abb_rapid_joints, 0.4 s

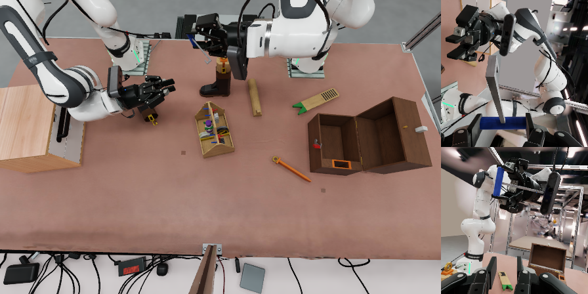R joints -44 20 60 -130 84 97 -149, 422 -145 374, -24 96 15, 97 22 13, 30. L joints -40 -1 -1 -115 -90 121 10, 360 -58 511, -22 -95 -20, 14 -24 96, 58. Camera 836 32 936, -32 -1 -95, -2 100 0
T_ROB_R: MoveAbsJ [-44.1,20.0,59.7,-130.2,83.7,97.3,-148.5], vmax, fine, tool0;
T_ROB_R: g_MoveTo 29.9;
T_ROB_L: MoveAbsJ [-40.4,-1.1,-1.3,-115.0,-90.0,121.0,9.7], vmax, fine, tool0;
T_ROB_L: g_MoveTo 57.8;

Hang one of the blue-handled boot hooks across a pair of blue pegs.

T_ROB_R: MoveAbsJ [-44.5,20.1,59.9,-130.5,83.2,97.3,-148.6], vmax, fine, tool0;
T_ROB_R: g_MoveTo 30.5;
T_ROB_L: MoveAbsJ [-41.8,-2.2,-2.4,-119.5,-107.1,126.6,-0.1], vmax, fine, tool0;
T_ROB_L: g_MoveTo 17.1;
